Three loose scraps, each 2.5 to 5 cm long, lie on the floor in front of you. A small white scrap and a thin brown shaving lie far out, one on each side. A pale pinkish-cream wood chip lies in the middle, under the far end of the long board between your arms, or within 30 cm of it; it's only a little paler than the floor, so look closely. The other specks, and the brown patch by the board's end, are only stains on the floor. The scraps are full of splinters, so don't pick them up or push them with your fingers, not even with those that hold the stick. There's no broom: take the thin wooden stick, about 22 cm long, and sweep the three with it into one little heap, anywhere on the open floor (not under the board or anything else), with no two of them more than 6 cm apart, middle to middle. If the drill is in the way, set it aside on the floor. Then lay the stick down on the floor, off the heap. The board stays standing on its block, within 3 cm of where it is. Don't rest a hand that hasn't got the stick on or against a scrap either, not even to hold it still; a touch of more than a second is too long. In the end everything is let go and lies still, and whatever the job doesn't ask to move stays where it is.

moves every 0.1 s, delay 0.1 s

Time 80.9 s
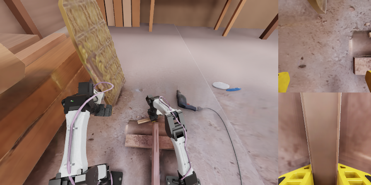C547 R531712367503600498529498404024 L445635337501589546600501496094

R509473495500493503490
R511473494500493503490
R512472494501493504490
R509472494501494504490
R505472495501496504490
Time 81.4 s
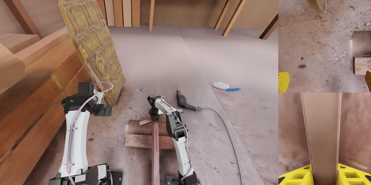C547 R535712367503600497537496407024 L445635337501589546600501496094

R501472497502498504490
R498472496502499504490
R498472496502499504490
R498472496502499504490
R498474497502500503490
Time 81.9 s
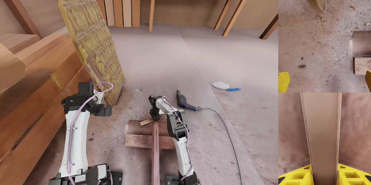C547 R535711367503600498538497408024 L445635337501589546600501496094

R499480497
R500489497
R501498498
R501502499
R500502500
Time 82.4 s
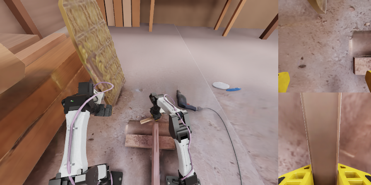C547 R535704366500600499539499408024 L445635337501589546600501496094

R500502501
R500502501
R499502501
R500502501
R500502501
R500502501
R500502501
R499508501
R499514502
R499518502
R500521501
R500522500
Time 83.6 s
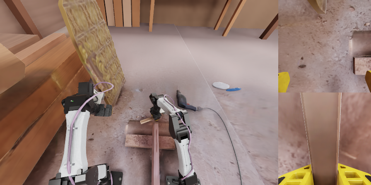C547 R535705366500600501538501408024 L445635337501589546600501496094

R500523500
R500520499498500500521
R500517499498500500521
R500514498498500499515
R500514498
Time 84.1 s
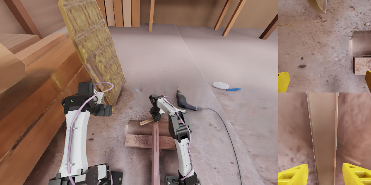C547 R534708367500600501538501408043 L445635337501589546600501496094

R501514497497500499500
R501514497497500499500
R501506497
R500496498
R500483499
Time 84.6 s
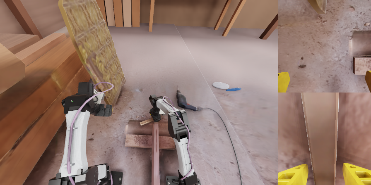C547 R535710366500600499538499408043 L445635337501589546600501496094

R500473499
R500475501
R500481500
R500486498
R500487499
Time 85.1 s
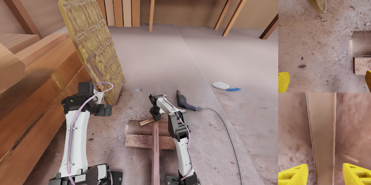C547 R535707366501600498538498408043 L445635337501589546600501496094

R500487500
R500487501
R499488502
R499489502
R499491502
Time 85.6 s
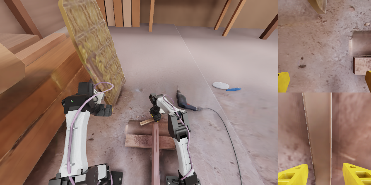C547 R535706366501600497538497408043 L445635337501589546600501496094

R500493501
R500493502
R500495502
R500498501
hold
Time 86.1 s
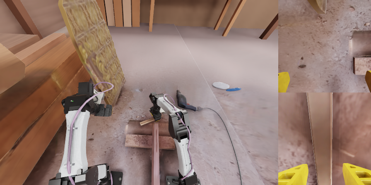C547 R535704366500600499538499408043 L445635337501589546600501496094

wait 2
R504488497501497499500
R509475493501494498500
R517466487502489496500
R525463481502485494500
R528471479501485493500
R530477477500483491500
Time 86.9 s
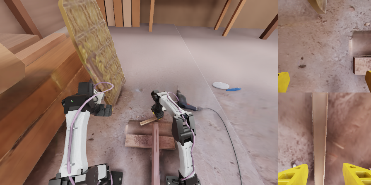C547 R538692364501600504546503411043 L445635337501589546600501496094

R530481477500482491500
R527484478500483491500
R528480479501482492511
R529478480502481492511
R528480481502482492506
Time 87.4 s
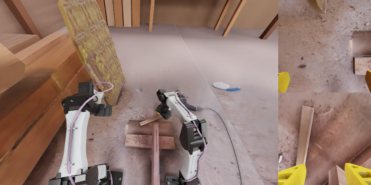C547 R547680356507599509562503422051 L445635337501589546600501496094

R528479481502482492511 L509507503498503500500
R528479481503481492511 L517513507497507500500
R526482482502482492506 L521517508496508499500
R526482482502482493512 L525523512495510500500
R525482484502482493512 L528526515494512500500
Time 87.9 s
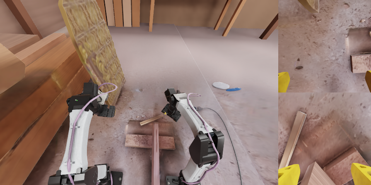C547 R558667347511597520578504437070 L451639338505590542599500487094

R525483483502482493506 L533528516494513501500
R525482482502481493511 L533529517494514502500
R524481482503481494511 L533529516495514502500
R524481483503481494506 L532528516495514502500
R523482484503481495509 L533529515495514503491
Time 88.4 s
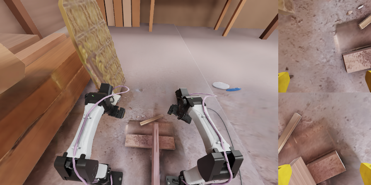C547 R567657340513595528587503452086 L464649342512594533596499470094

R521482485502480496509 L533529515495515503491
R519483485502480497505 L533530515495515504495
R517483486502479498500 L532530515495515504490
R516479487504479498500 L533529515495516504490
R516476488505478499500 L533528515496516504495
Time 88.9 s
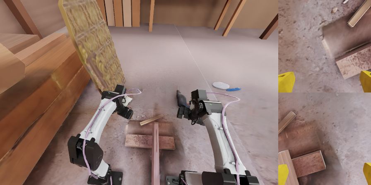C547 R578647332512593536595500468094 L478660348514596523588498453078

R513478492505480499500 L534525517497516504490
R509482494504481500500 L534523518498516504490
R506486496503482500500 L534522518498516504494
R502492501502486501500 L534524516497516505489
R498497504502490501500 L533525515496516505490
